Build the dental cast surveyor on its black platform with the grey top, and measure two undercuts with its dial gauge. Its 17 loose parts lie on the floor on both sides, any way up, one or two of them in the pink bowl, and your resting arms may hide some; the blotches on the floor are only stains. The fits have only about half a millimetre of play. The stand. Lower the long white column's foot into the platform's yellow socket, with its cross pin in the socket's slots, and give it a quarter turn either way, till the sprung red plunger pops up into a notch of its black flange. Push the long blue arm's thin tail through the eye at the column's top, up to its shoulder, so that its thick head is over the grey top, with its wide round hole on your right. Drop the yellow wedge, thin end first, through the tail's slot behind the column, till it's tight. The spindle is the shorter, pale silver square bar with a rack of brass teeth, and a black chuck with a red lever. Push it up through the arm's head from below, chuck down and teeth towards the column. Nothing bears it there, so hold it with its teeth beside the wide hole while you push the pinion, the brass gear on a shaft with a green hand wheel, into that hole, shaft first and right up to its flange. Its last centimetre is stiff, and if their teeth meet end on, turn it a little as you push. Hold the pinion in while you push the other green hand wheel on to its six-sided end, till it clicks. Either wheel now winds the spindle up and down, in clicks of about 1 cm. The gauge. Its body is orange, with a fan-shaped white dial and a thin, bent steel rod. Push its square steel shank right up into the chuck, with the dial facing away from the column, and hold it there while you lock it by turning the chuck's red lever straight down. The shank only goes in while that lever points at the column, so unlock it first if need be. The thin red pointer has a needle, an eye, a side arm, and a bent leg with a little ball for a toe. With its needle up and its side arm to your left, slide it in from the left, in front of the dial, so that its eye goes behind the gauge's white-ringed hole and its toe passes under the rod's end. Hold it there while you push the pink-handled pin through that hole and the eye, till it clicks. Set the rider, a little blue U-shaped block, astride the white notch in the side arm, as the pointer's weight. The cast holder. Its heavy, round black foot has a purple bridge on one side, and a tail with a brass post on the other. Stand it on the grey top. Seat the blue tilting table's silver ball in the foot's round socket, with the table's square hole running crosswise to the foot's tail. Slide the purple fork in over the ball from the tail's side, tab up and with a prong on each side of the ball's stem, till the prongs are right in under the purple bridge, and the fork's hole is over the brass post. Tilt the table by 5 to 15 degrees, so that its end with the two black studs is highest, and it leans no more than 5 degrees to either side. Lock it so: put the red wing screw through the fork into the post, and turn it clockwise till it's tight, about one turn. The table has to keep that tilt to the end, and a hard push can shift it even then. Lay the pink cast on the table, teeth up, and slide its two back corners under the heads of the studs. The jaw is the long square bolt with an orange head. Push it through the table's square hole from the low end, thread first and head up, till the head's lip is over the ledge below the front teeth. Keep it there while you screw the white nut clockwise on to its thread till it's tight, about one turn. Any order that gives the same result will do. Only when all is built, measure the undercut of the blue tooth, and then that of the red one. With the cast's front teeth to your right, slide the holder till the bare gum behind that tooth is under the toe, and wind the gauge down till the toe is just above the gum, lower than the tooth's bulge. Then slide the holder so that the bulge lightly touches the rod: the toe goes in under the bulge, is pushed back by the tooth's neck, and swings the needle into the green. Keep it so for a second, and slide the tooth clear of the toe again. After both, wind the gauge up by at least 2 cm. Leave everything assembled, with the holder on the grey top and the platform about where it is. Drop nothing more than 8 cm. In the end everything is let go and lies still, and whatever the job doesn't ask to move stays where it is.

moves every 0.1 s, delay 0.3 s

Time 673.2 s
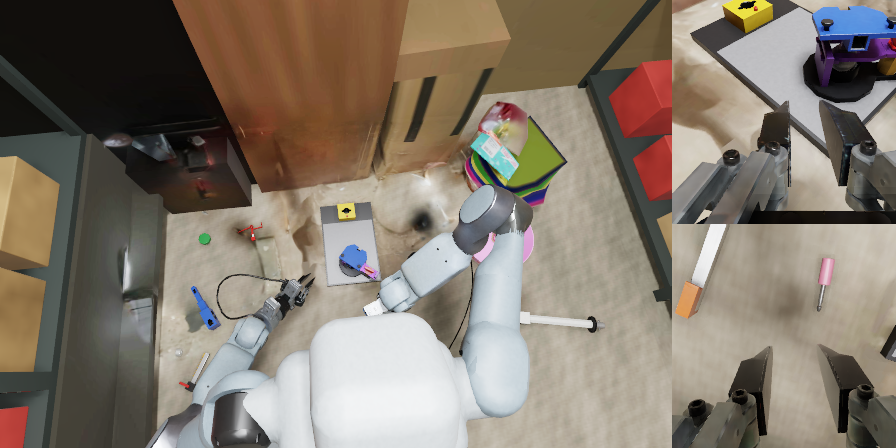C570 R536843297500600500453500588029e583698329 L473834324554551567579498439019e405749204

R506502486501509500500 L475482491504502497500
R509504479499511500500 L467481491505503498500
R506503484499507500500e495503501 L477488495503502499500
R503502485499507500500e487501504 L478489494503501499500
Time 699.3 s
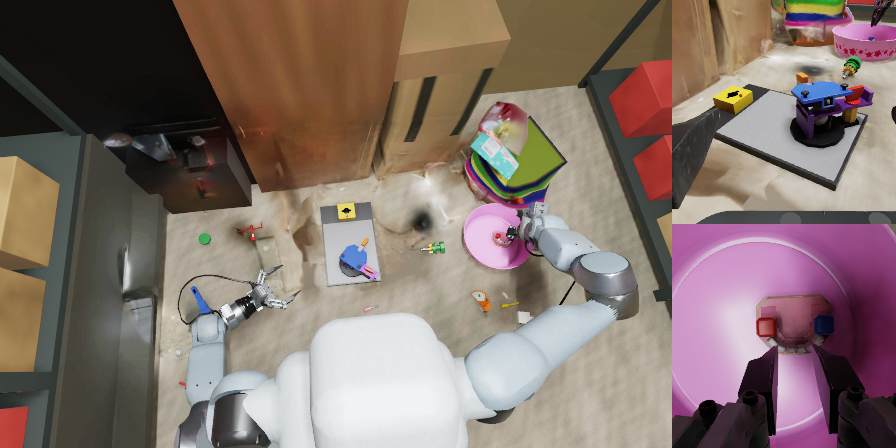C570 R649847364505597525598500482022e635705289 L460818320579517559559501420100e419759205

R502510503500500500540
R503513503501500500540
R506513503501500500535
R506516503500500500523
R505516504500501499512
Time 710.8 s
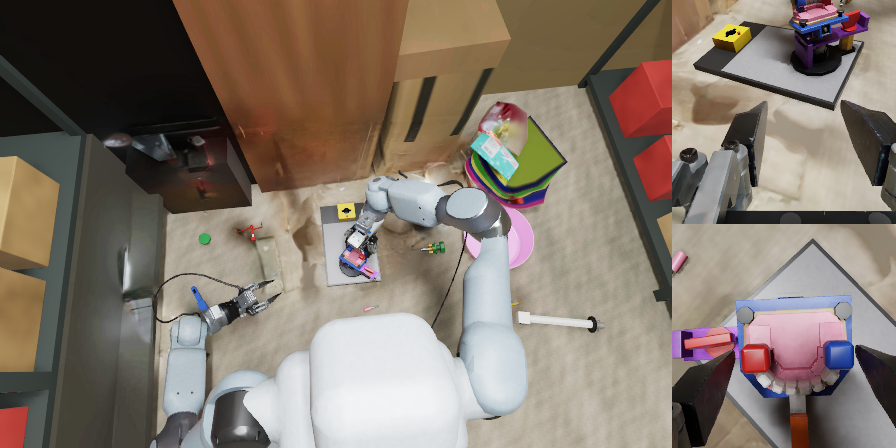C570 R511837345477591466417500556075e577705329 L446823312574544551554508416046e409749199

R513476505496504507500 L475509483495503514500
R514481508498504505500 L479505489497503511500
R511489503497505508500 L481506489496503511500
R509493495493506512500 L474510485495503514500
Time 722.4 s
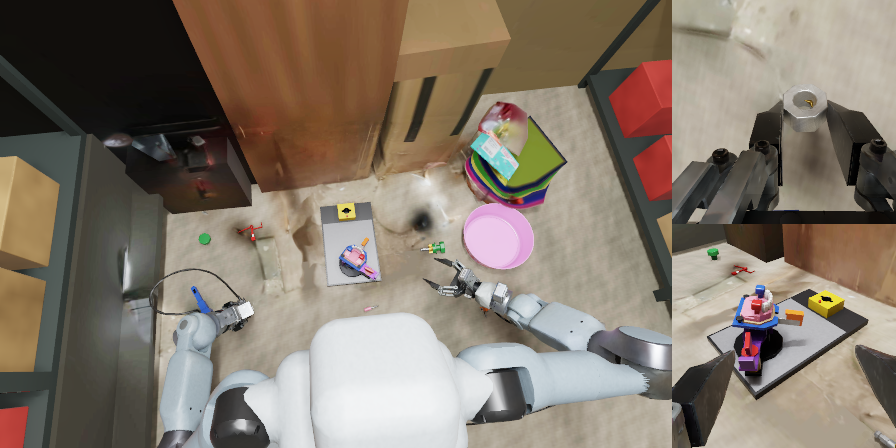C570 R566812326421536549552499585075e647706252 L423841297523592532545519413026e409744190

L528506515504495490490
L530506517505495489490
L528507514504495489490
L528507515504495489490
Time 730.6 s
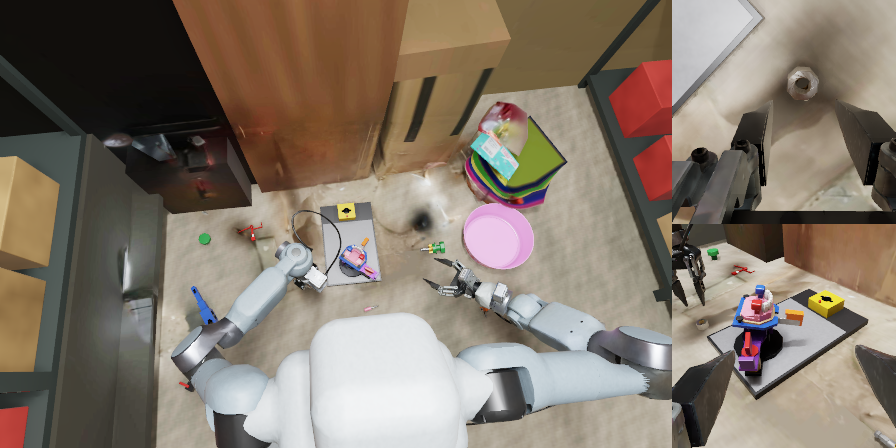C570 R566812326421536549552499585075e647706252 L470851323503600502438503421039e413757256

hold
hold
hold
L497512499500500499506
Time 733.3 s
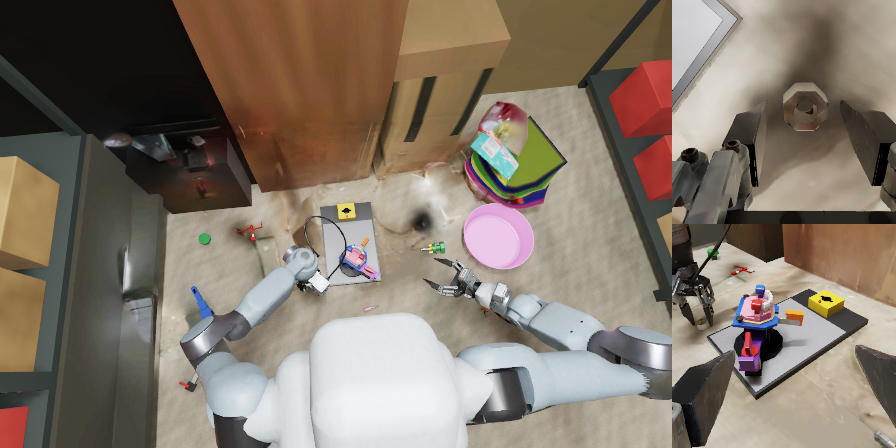C570 R566812326421536549552499585075e647706252 L470866323501600502435502424041e416757261

L501501498499500500487
L501501498500500500487
L501500498
L501500498
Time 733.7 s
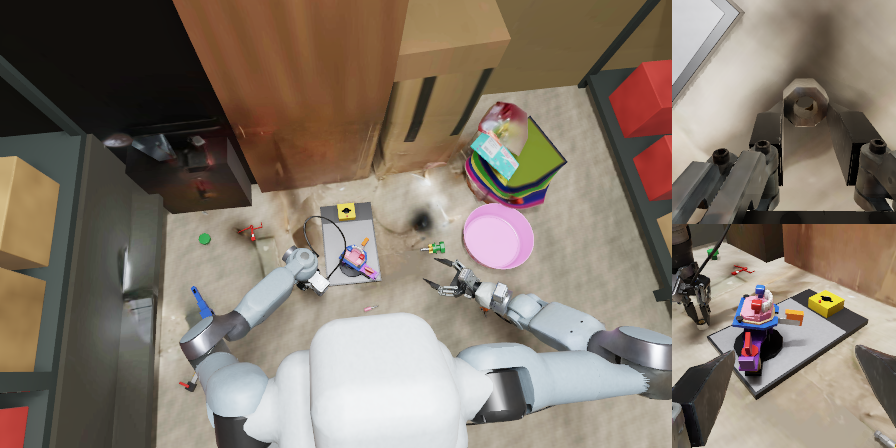C570 R566812326421536549552499585075e647706252 L469866324500600502435502424026e416757261

L501501498
L501501498
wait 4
R493504505501494495460 L501485499
R486508510502488490460 L500470499
R488501514503492494464 L501475503
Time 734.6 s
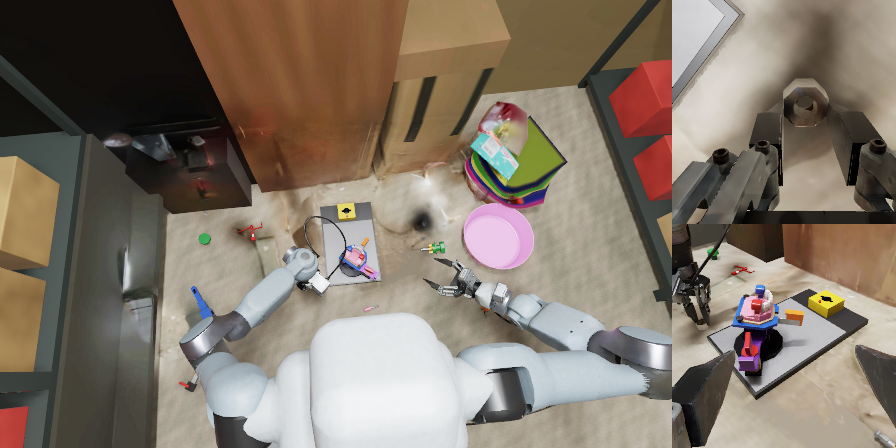C570 R566812326421536549552499585075e647706252 L470866324500600502435502424026e415757261

R488500513503493495483 L503474505498498497490
R485507509502490492494 L502467502494494495490
R486502512502492494500 L500468508496495496490e487487511
R484501514503490494500 L501475508494492494490e489486514
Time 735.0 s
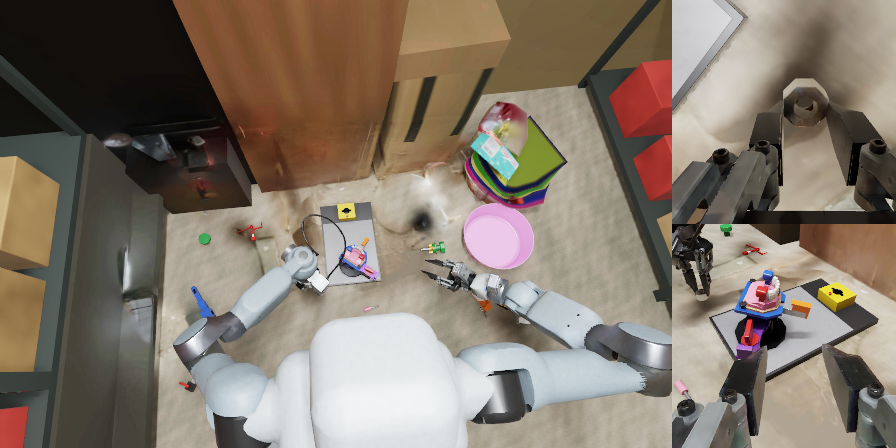C570 R563815328420544540541492591033e646708254 L470858322501600500436501423026e412755261

R482506513503487491500 L501479503490490492490
R480505519504487490500 L497481506489488492490
R480505519504486489500 L497482506489487491490
R480505519503486489500 L498482505489487491490e491486513
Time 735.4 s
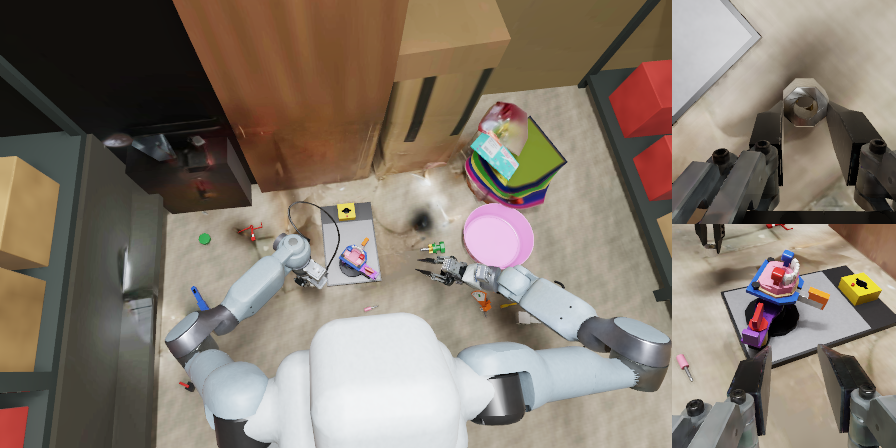C570 R558819331420553528525487596030e645711257 L472847321511599490444498417026e409752264

R479505519503486489500 L499482505489488491490e489483515
R480506518503486489500 L495484506489488493490
R479506516503486490500 L497485503488487492490
R480506517503486490500 L499485504488487492490e494490509
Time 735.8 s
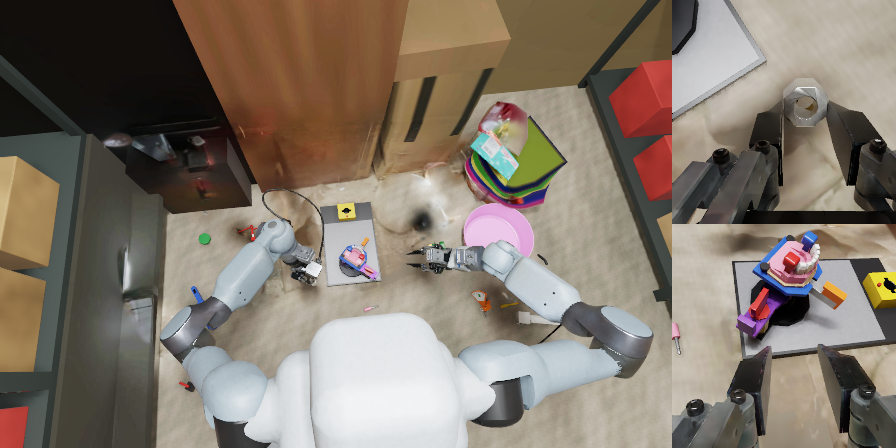C570 R551823338427568513499480598030e640720264 L473839322530592475461488409026e407749267

R480507516503486489500 L500485505489487492490e493487510
R479507516503486489500 L496487505489487493490
R479507515503486489500 L497488503488487493490
R480508516503486489500 L499488503488487493490
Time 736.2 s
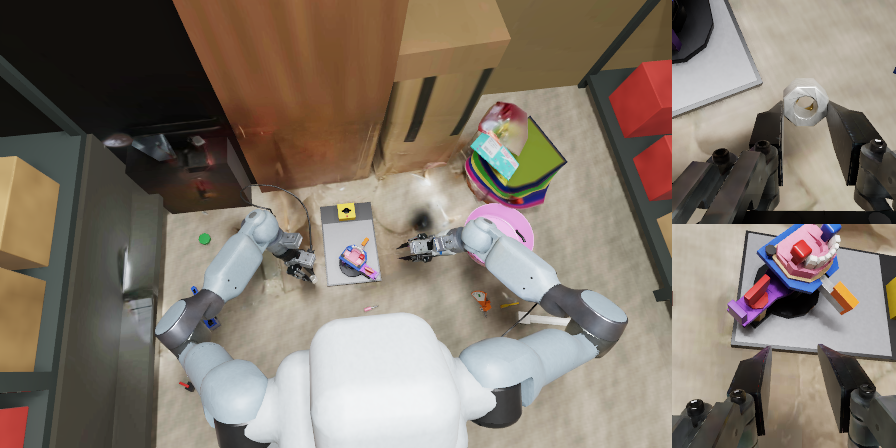C570 R545826343437577503478479595030e634726273 L474833322545583467473477406026e405746270

R480508516502486489500 L501489502488487492490e495492506
R480508515502486489500 L500490501488486492490e493489506
R480507515503486489500 L494493502488487495490
R481508515503485489500 L497493502487487494490
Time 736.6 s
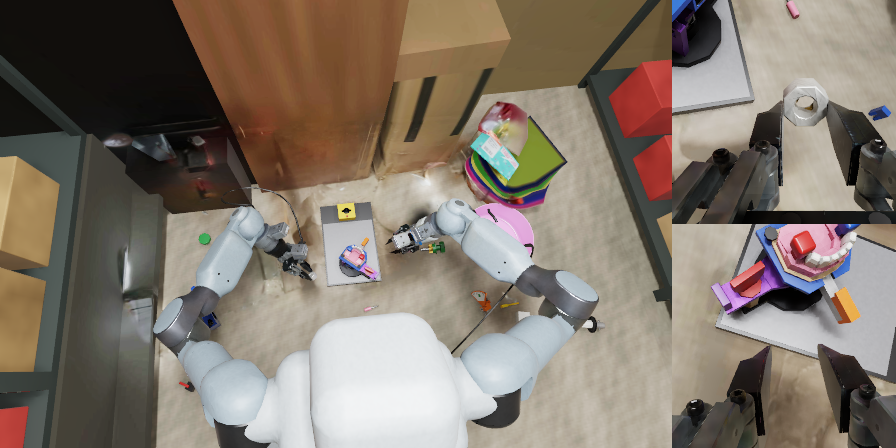C570 R538830348451587494455481587030e624732286 L474827323561571464487463408026e405745271

R481508515502485489500 L501492502487487493490
R481509515502486488500 L501494501488486493490e496497499
R482509515503486488500 L501493501488486493490e494496499
R482508514503486488500 L496497499487487495490
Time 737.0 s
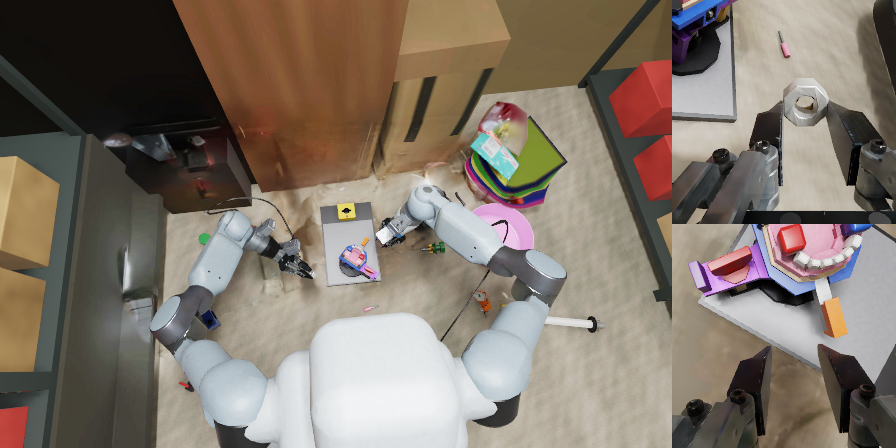C570 R530834354468594488435487575030e611734299 L474824324574557465500448415026e403743272

R483509514502486488500e456490530 L499496501487487494490
R489505509501491493500e473489521 L500497500487487494490
R499501505501497497500 L501496501487487494490e497501494
R504501502 L501496501487487493490e496501493
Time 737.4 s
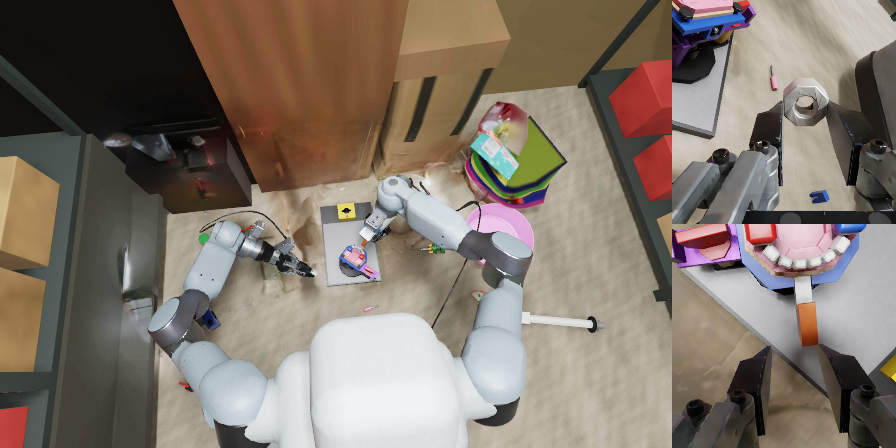C570 R523838359487598487420497560030e595734310 L475821324586543472510432427026e402743270

L498501499487487495490
L500501500487487494490
Re500493505 L500500500487487494490
Re500492505 L501500501487486494490
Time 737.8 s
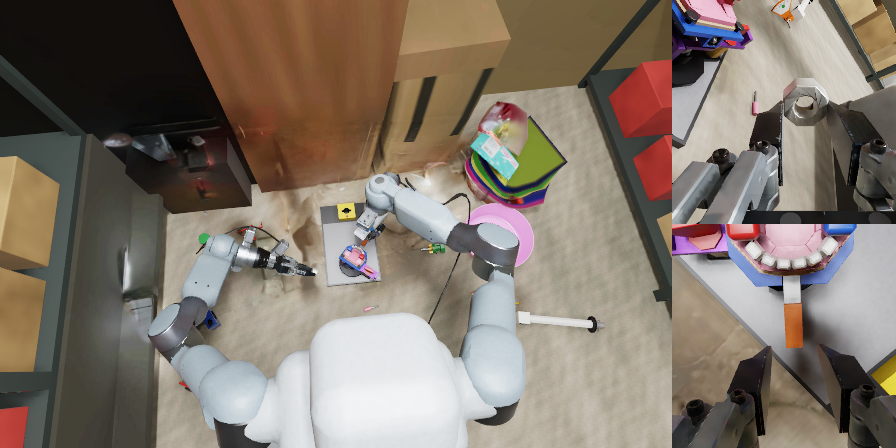C570 R522838361492599488417500556030e589732314 L476819325594530482515419444026e402745266

R502499502 L501501500487487494490e495502487
L501502500487487494490e495500489
L501504499487488495490
L502504497487488494490
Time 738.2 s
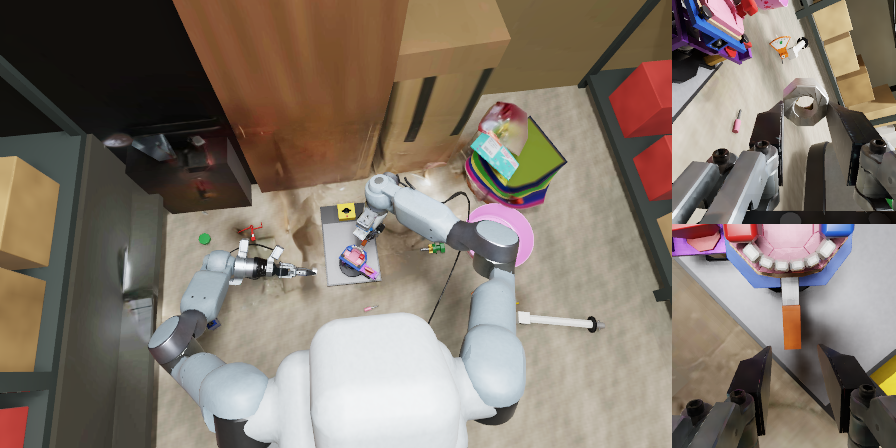C570 R521838361492599488417500556030e589730315 L476819326598519497517408464026e402748260

L502503499487487493490
Re500494504 L502504500487487493490
Re500493504 L501505500488487494490e497501485
R502500501 L502505501488487494490e496500487
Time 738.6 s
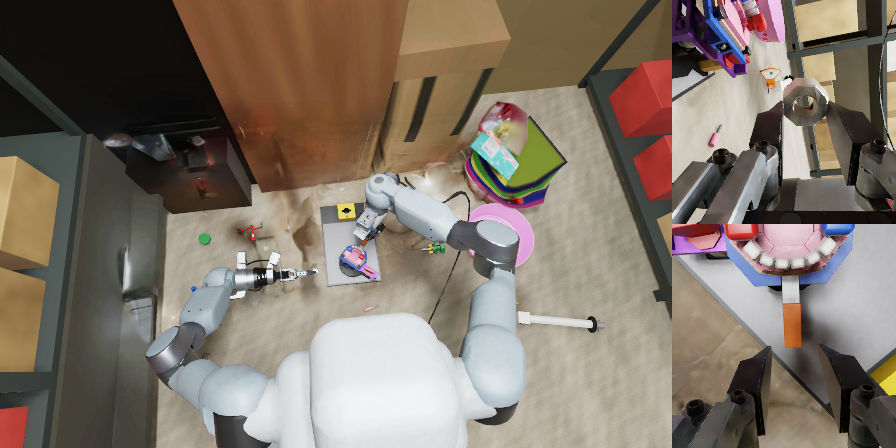C570 R521838361492599488417500556030e589730316 L476821326598512513513402486026e400749253

L503507497487489494490
L504508497487488493490
L503508500488487493490
L503508500488487492490e501502487
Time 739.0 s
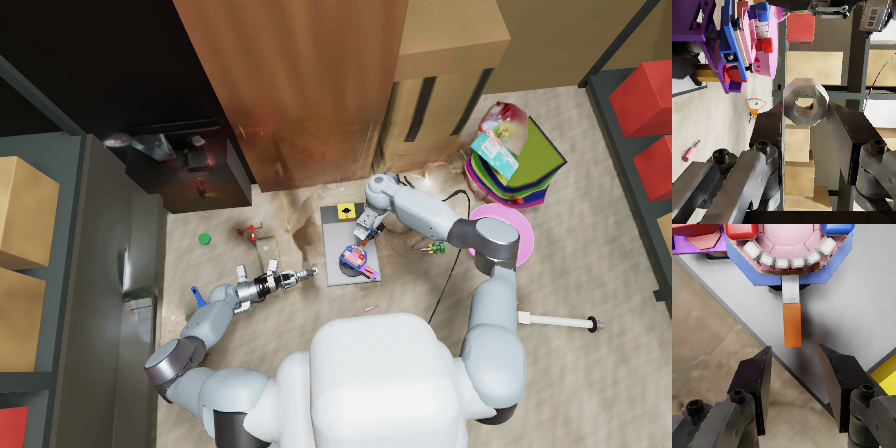C570 R521838361492599488417500556030e589728317 L476823327595507531505400507026e400750246

L502509500488487492490e500500490
L504513497487488494490
Re500494504 L503512498487488493490
Re500493504 L504510500488487492490
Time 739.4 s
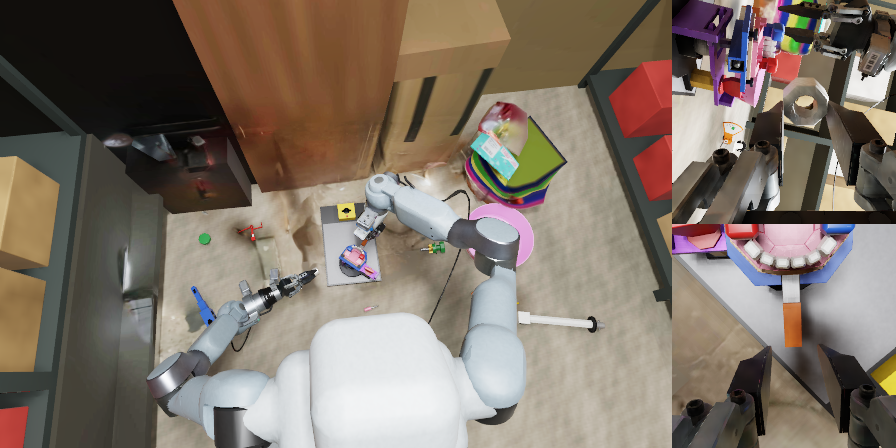C570 R521838361492599488417500556030e589728317 L476827328588504548491404525026e401752239

R502500501 L503511501489487493490e504503491
L503512500489487493490e503502493
L504514498488488493490
L506514499488487493490
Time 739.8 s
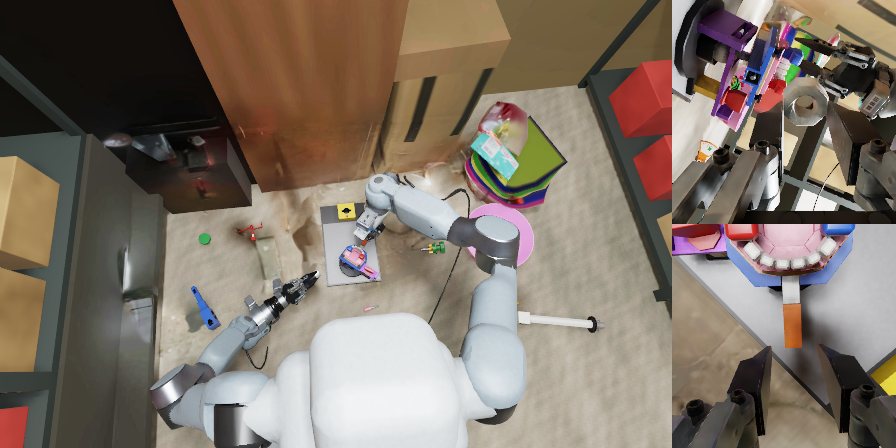C570 R521838361492599488417500556030e589727318 L476833327577506563475411539026e403754233

L507513500488487492490
L520508503491490493490
L529505504494493496490
L527501505496495497490
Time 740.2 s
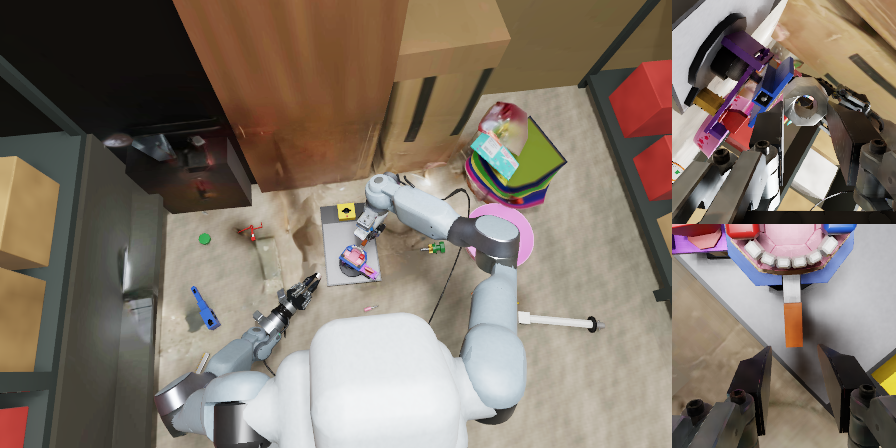C570 R522838361492599488417500556030e589727318 L477840327565512575458423548026e406756228

L521499504498497498490
L517499504
Re499495503 L516498504
Re499494503 L513499503
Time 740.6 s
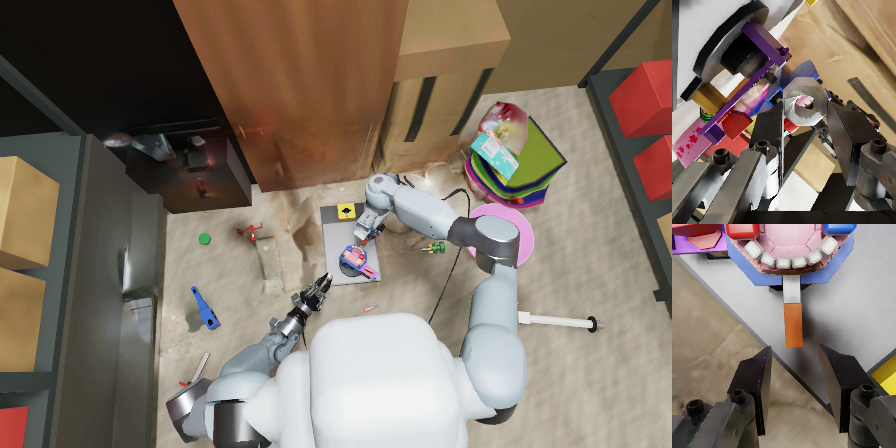C570 R522838361492599488417500556030e589726318 L487843327558515580450430550026e412759225

L511499503e509505495
L509499503e509504494
L505499503
L505499503
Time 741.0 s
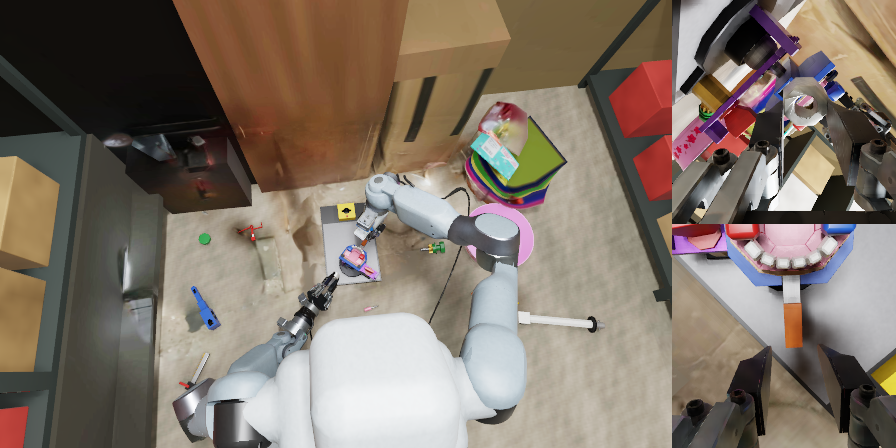C570 R522838361492599488417500556030e589725318 L493843328558515580449430550026e415761225

L507499503
L507499503
L504499502
L501499502
